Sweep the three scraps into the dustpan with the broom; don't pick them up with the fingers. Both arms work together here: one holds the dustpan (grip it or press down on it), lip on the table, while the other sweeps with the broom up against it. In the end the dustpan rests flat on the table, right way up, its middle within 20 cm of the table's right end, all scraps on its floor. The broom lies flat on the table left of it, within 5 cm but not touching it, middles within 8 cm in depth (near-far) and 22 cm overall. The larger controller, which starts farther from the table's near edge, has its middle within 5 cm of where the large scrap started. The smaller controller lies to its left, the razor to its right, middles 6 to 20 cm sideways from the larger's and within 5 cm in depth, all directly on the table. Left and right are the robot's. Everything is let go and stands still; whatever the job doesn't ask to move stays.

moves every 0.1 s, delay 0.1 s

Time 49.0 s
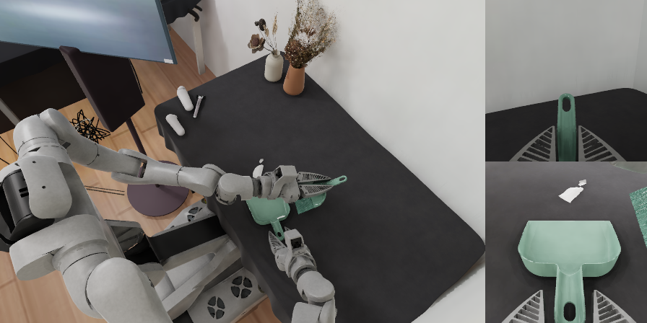C558 R530771348481566573597500526030e495674231 L573744380596523517517500402018e411726398

R500500500500500500470 L496527500
R500500500500500500471 L496533501
R500500500500500500471 L494532501500500502490
L493527501
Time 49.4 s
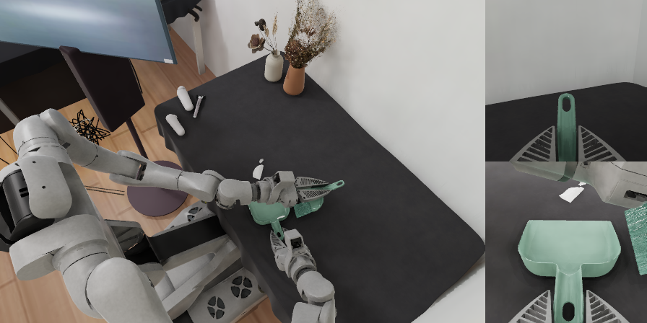C558 R530771348481566573597500526030e495674231 L572753379596523517517500401018e410727397

L490516500
Re503494502 L487509499
Re504493502 L487502499
R506495502 L488501500
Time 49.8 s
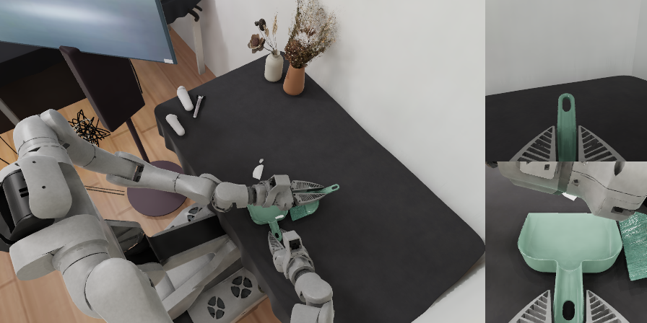C558 R528772348480566573597501526030e495674231 L569757379596524516517500401018e408728397

R506494503 L489498501e489505497
R502499500 L490496501e490505497
L489494498
L488492499
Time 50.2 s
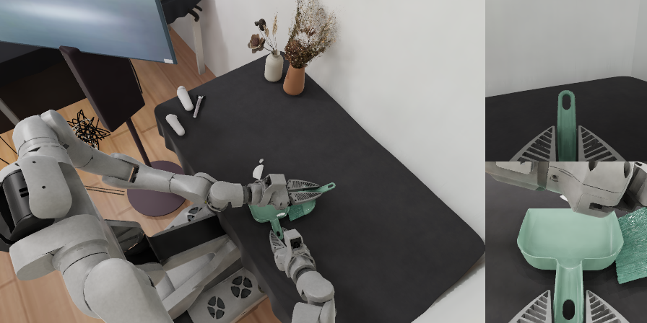C558 R529771348480565573597500526030e496673231 L565754378596524516517500401018e404730397

L486492501
Re504492503 L485492500
Re505491504 L484493499
R506492505 L484494500
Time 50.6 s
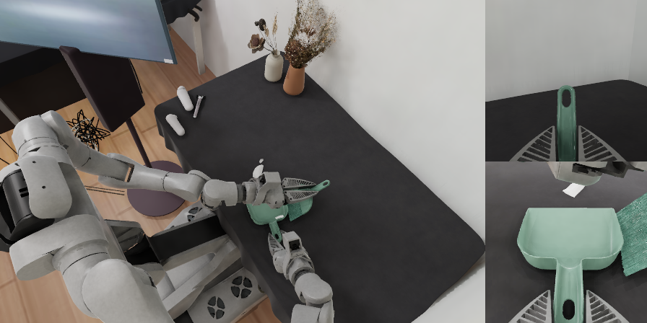C558 R529772347480566572597501526030e496672231 L561748377596523516517500401018e400731397

R502497502 L482498499
R498503498 L481498499
R499503498 L481499498
R500502498 L481499499
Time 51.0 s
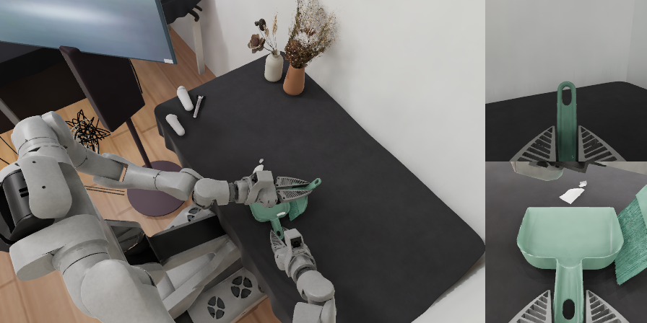C558 R530771348481566573597500526030e497670232 L554745376596523516517500401018e395732398

Re505491504 L480500499
Re505490504 L480502499
R504494504 L484501499e486504495
R501498501 L489501500e491503495
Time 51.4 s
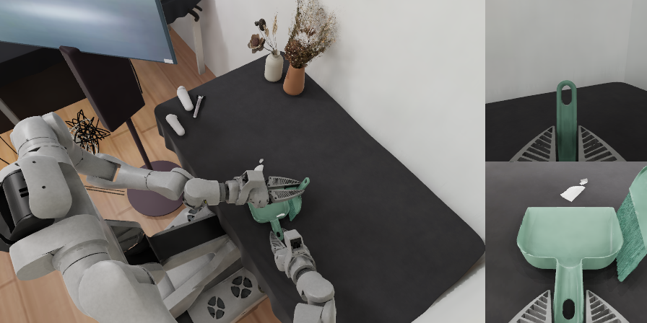C558 R530771348481566573597500526030e498668233 L548743375596523517517500401018e391733398

R498503497 L500487500
R498503498 L509473502
Re506490505 L510466503
Re506489505 L506468502
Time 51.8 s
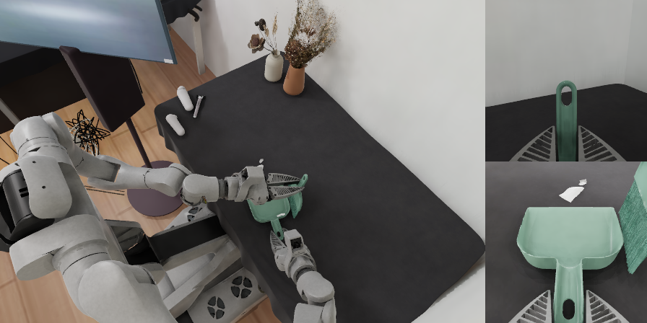C558 R529772347480566573597501525030e498668233 L549735376596524517517500401018e392733397

R504495503 L502482501
L501494500
R498503497
R498502497 L499502501
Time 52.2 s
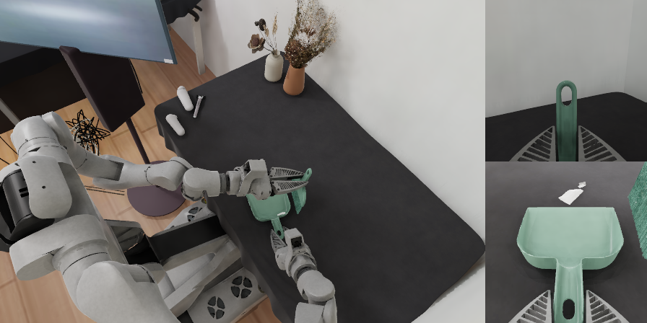C558 R530771348481566573597500526030e500666234 L550729376596524517517500401018e395733397

R500500499 L499503501
L499503501
L499502501
hold
